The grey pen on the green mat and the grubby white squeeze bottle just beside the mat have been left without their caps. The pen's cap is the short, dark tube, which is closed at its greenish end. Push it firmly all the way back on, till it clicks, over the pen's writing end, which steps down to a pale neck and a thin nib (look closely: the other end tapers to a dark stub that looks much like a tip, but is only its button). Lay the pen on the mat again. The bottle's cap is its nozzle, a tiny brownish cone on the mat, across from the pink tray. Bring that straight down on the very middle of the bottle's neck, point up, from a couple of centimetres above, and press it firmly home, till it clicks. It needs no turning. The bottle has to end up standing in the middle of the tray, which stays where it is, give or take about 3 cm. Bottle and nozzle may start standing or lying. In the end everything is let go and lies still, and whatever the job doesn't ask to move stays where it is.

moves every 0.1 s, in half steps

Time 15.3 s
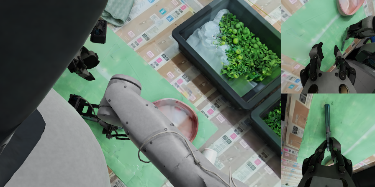C570 R479734311480598506528499596007e539655247 L467717344554580476503470405034e369620358

R494516497499500501514 L471510528536492487500
R494508497499500501509 L471510525533492487500
R494504497501500501521 L473510526533492487500
R494502497501498501514 L474510528533492487500
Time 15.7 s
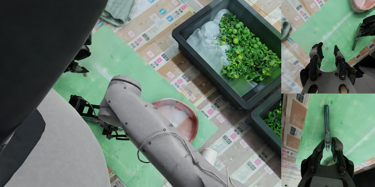C570 R479736311480598507528499596025e538655247 L462719352563578501507496400034e366615357

R494480495499498501513 L483508512518496492500
R494458497499500501505 L493504496
R521456492504486496522
R549468480507472490520
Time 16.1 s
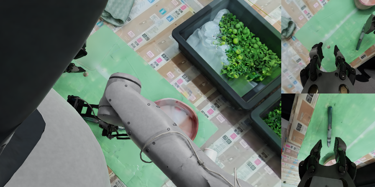C570 R480729309481598506521498598046e542653246 L460720352564577505507500400034e365614356

R565478471505466486531e553452487 L504498501
R565478471505466486521e553446487 L504498501
R567476472507464487516
R565478471507466487506
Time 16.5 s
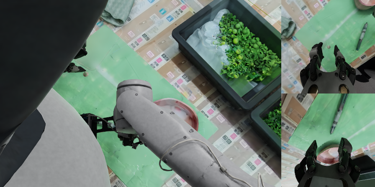C570 R493725303489599507495493600074e551644243 L460720352564576505508501400034e365614356

R564482469507466487500
R561484467505466488500e543440480
R561486467505468488500e542434481
R568484471505466486500
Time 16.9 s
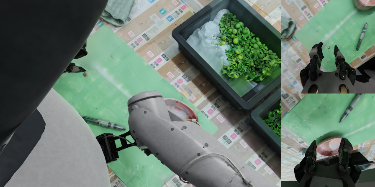C570 R505722297495599509469490595075e559633237 L461720352564576505508500400034e365614356

R565488468504466487500
R562490468504466487500
R564492466505466486500e526424481
R565492468505466486500
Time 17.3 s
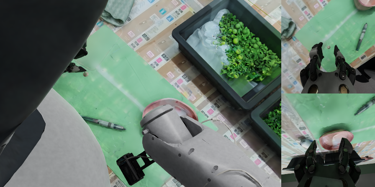C570 R517720292502599513445490583075e564621232 L461720352564576505508500400034e365614356

R567494466504466487500
R564496466504468487500
R564498466504468487500e507412498
R562500465505466488500e502410507
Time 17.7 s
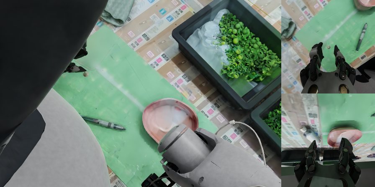C570 R529720286506598519426492567075e566608229 L461720352564576505508500400034e365614356

R564500469505466486500
R551502471502474489500
R539502476500480492500
R522502485500488494500
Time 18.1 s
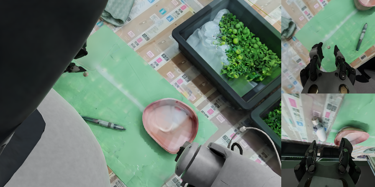C570 R539720282510597522415496552075e566598228 L461720352564576505508500400034e365614356

R517502488501490496500
R515502490503488497500e495478509
R518502487500490497500e495478509
R517502491500492497500
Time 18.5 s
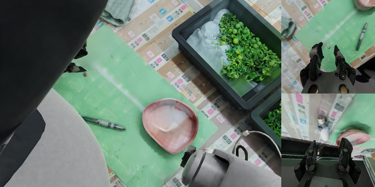C570 R542720280510596525411497546075e566595229 L461720352564576505508500400034e365614356

R512502492500492497500
R511502491500492497500
R511502491500492497500
R511502491500494497500
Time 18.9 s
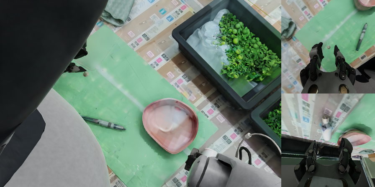C570 R545720279511596526409499541075e566594229 L461720352564576505508500400034e365614356

R508502494
R503502497
hold
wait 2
R500524497 L497524497
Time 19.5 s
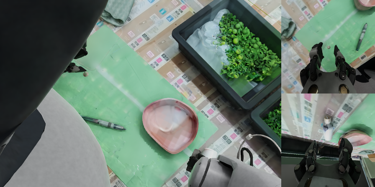C570 R546721279511596526409500541075e566594229 L461720352565576505508501400034e365615356

R500542497499498501500 L494542497
R497542494 L490546496
R496536499 L491538497
R494532500 L496534499
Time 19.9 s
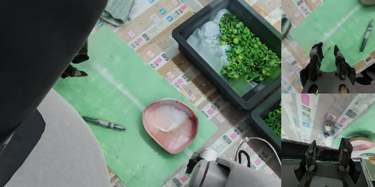C570 R546728278511596526408500540075e566599231 L461727352565576506508501400034e366620356

R494528500 L494530500
R496522499 L494524497
R497518500 L493520496
R497510500 L496514496
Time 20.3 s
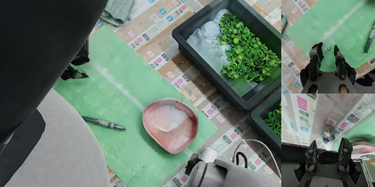C570 R546732278511596525408500540075e566603233 L461731352565576506508501400034e367623355

R496510502 L496514496
R496512502 L494516497
R496514502 L494518497
R496512502 L494514497
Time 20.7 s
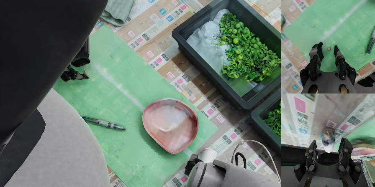C570 R546734278511596525408500540075e566604233 L461733352565576506508501400034e368625355

R496508502 L496512496
R497504500499498501460 L494508497499502501466
R497502500500498500460 L496506496499502501466
R499502501500500500460 L494504497501502501478
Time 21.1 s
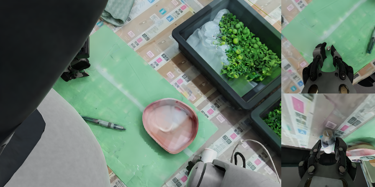C570 R546735278510596526408499540042e565605234 L461734352565576505507501400013e368626355

R499502499500500500460 L496504499501502501487
R497502497500500500460 L494504500499500501487
R497500497500500500460 L496502499499500501487
R499500499499500501460 L496502499
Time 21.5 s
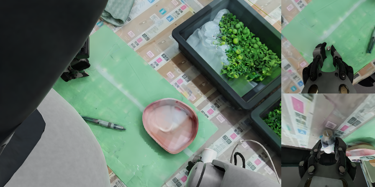C570 R546735278510596526408499539041e565605234 L461734352565576505507501400013e368626355

L496502499
L496502499
L496502499
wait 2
R500476500 L497492500
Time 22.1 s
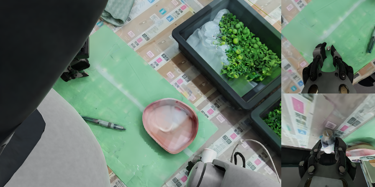C570 R545735278510596525408499539041e565604234 L460734352564576505507501400013e368625355

R499452501 L499482499
R500442508500506506490 L506470500
R498448511500510511490 L511464500
R495458520498516517490 L517464499
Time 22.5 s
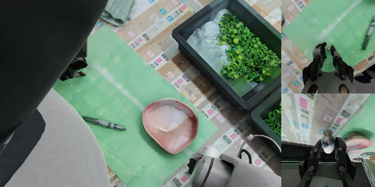C570 R544726278504597522410494544041e566597230 L459730351563577504507500400013e367622355

R492468523495520523490 L524462498
R494476530497522524490 L534464490
R493480529495522526490 L539464487
R491482527495522528490 L546466480
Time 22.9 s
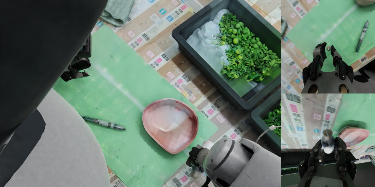C570 R541721282488598517421480558041e566595228 L463725348563578504507500400013e367621356

R493484529495524528490 L549466480
R491488527494524527490 L549466477
R490488526494524527490 L547466478
R490488526494524527490 L547466478
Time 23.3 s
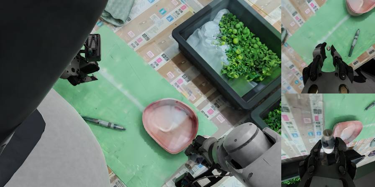C570 R538718286471594515437469572041e566597227 L470720342563578504507500400013e369624356

R488490525494524527490 L547466478
R488490525494524527490 L549466477
R490490523494524530490 L549466477
R490492523494524530490 L550466478
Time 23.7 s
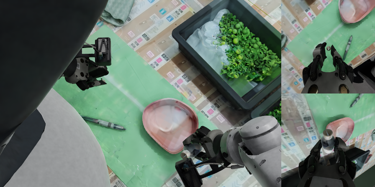C570 R535716290454587517458462583041e567601227 L477716337563578504507500400013e371628356

R490494523493524529490 L550466478
R488494522493522529490 L549466477e518536492
R487494523493522529490 L546468477e518536492
R487494523491524527490 L546470474
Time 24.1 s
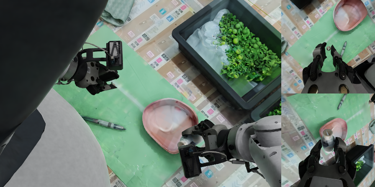C570 R532714295439577521481461590041e567607228 L484711332563578505507500400013e375635355

R485494522491524527490 L546470474
R487494520493522529490 L547468476
R487496520493522529490 L546470474
R488496522493524529490e497540494 L547470473
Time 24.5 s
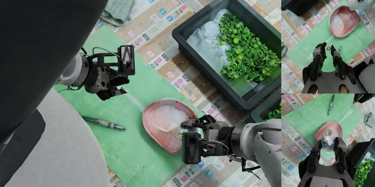C570 R529712299428564528504465593041e566613229 L492707327563578505507501400013e381641355

R485496522493524529490e495540493 L547470473
R487496520493524529490 L546470474
R487498520491524530490 L546470474
R487498520491524530490 L546472474
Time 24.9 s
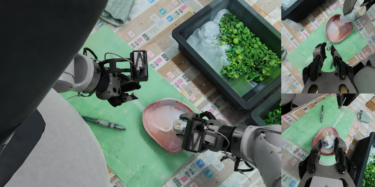C570 R526711304422550538528473592041e565620228 L499703322563577505507500400013e389647354

R485498519493522529490 L547472473e545534487
R485498519493522529490 L547474476e546532486
R484498520491522530490 L547474476
R484502520491522527490 L546474477
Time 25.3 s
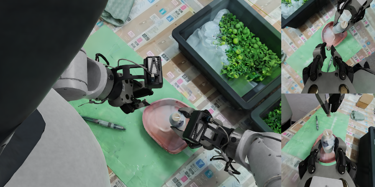C570 R523710308420535548547487587041e564626228 L506699316563577505507500400013e398653352

R485504519491522527490 L546476474
R488516513492518523490 L544476476
R489528512496514519490 L543478477
R490538507498508511490 L538486483
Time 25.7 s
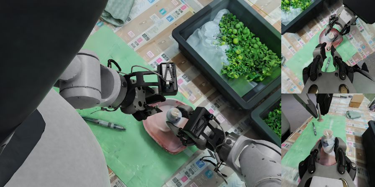C570 R521713311422525557558498581041e561633229 L514697311563577504507500400013e407656350

R493540505497504506490 L532492489e526516483
R497530503 L524494495e518514484
R497524503e487526502 L520498496
R499520501e489524500 L517504499
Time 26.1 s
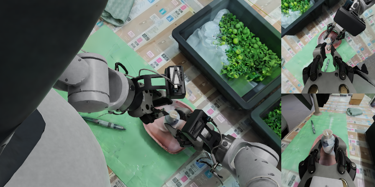C570 R521719311422525557559499581041e558639231 L517697310563577505507501400013e411658347

R497518500 L516504501
R497512500 L511500500
R499508501 L511502500
R500504500 L514504499
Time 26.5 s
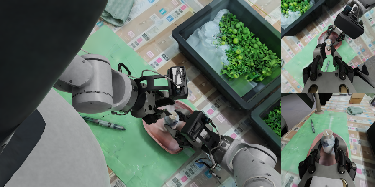C570 R521721311422525557559500581041e557641231 L519698310564577505507501400013e411659347

R500504500 L513506498
R500504500 L511504497
L508500497
L507496498
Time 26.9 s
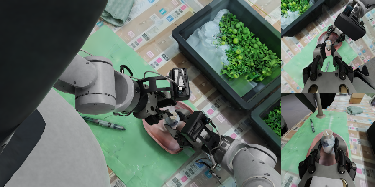C570 R521722311422525558559499581041e557641232 L520700310564577505507501400013e412659346

L506496500
L506496500
L504496501
L503496500
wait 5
L510500501
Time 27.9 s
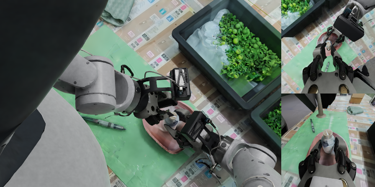C570 R521722311422525557559499581041e557641232 L520699310564577505507500400013e413659346

L517500502
L520502502
L514502502
L509502503
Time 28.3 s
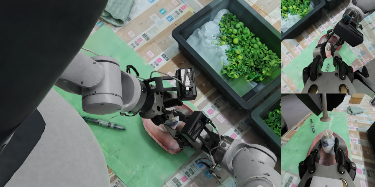C570 R521722311422525557559500581041e557641232 L524700310564576505507500400013e415660345

L506502503
L504508501
L501514501
L499518499
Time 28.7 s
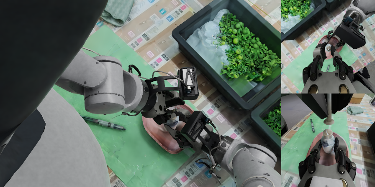C570 R521722311422525557559500581041e557641232 L525700310565576505507501400013e415660345

L497520497
L496522496
L494524497
L490526499
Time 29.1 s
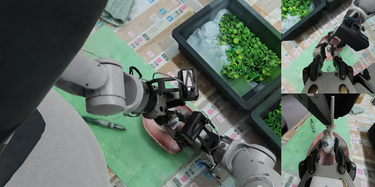C570 R520722311422525557559500581041e557641232 L526702310566575505507501400013e415660344

L487526496
L486528498
L484532499
L480536501500500508490
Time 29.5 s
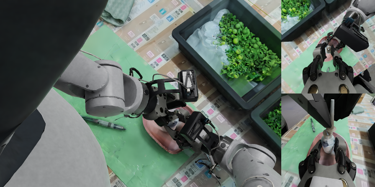C570 R520722311422525557559500581041e557641232 L526703310567574505507500400013e414661344

L477540501500500508490
L476546499500500508490
L473548497499500510490
R504502501 L481532496499500507490
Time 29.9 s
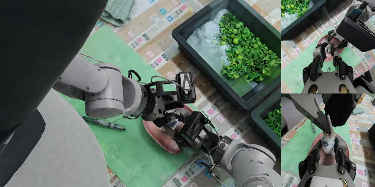C570 R520722311422525557559500581041e557641232 L525706310567574506507501400012e413661343

L480534498499500507490
L479538497499500507490
L476542497499500510490
L474546498499500510490
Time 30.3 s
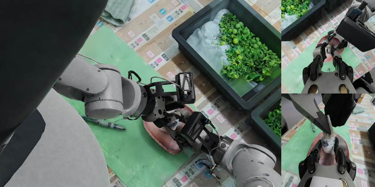C570 R520722311422525557559500581041e557641232 L526706310569572505507501400012e413661343

L472550498500500511490
L500500500500500500490
hold
L497504500
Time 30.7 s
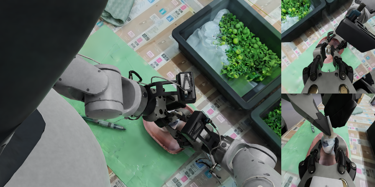C570 R521722311422525558559499580041e557641232 L527706310570571506507501400012e413662343

R497502497 L494508497
R497502497 L493502499
R497502497 L494498500
R497504497 L494498500
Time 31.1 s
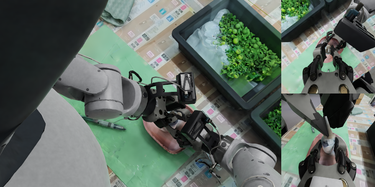C570 R521721312422524558559499581041e557641232 L526705310569572505507500400012e413662343

R498506496 L496502502
R498506496 L497502503
R498504496 L497502503
R498504496 L497502503
R498504496 L497502503
R500504497
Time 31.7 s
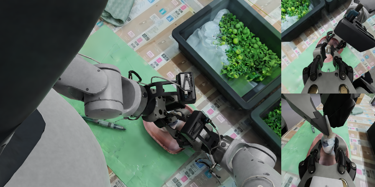C570 R520722311422524557559499581041e557641232 L526705310569572505507501400012e413661343

hold
hold
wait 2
L500488500500504503490
L501478499502508507490
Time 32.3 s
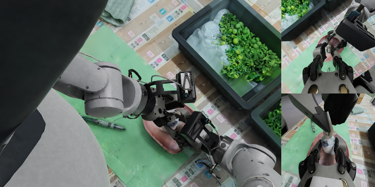C570 R520722311422525557559500581041e557641232 L525705310567574505506501400012e414661344

L504480498502506504490
L507480498502512510490
L504480496502518515490
L510480501502512510490
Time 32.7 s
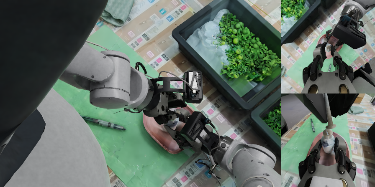C570 R520722311422525557559500581041e557641232 L526701310561580500497502400012e419658347

L506486503503514514490
L500490500504522523490
L506484503504526523490
R500500500 L503488503504524523490
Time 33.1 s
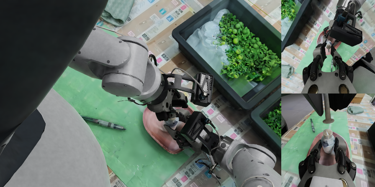C570 R520722311422525557559500581041e557641232 L525700309546589493482502402012e427654350

L499496501504522523490
R500502500 L497500500505522521490e548458522
L499502501503516514490e539456525
L502500504503508506490
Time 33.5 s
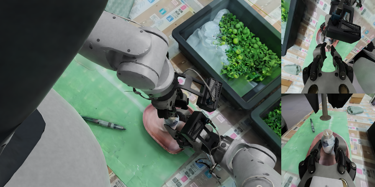C570 R521722311422525557559499581041e556642232 L524699309533594489470500405012e435647353

hold
hold
hold
L503504500
L504506501
